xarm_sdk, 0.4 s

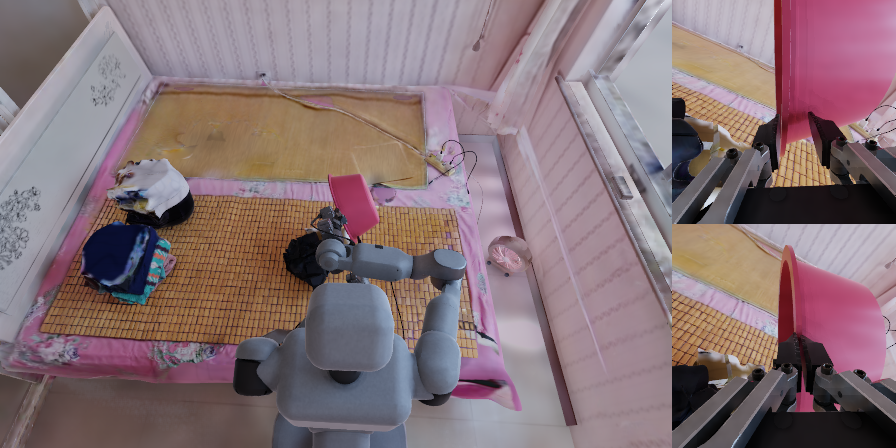R 621 45 405, 89 -6 -46, 16 -89 43, 6. L 579 -30 263, 98 11 -16, 16 -89 42, 26. Camera -181 12 1529, 55 3 -84, 5 -100 0
right.set_servo_cartesian([621.4, 44.7, 404.8, 137.0, -51.3, 46.2])
right.set_gripper_position(51)
left.set_servo_cartesian([579.3, -30.3, 263.4, 110.3, -63.4, 78.0])
left.set_gripper_position(219)

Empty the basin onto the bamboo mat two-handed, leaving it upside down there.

right.set_servo_cartesian([621.7, 43.9, 406.6, 136.6, -51.7, 46.6])
right.set_gripper_position(0)
left.set_servo_cartesian([550.8, -32.9, 264.6, 111.6, -63.3, 76.8])
left.set_gripper_position(229)
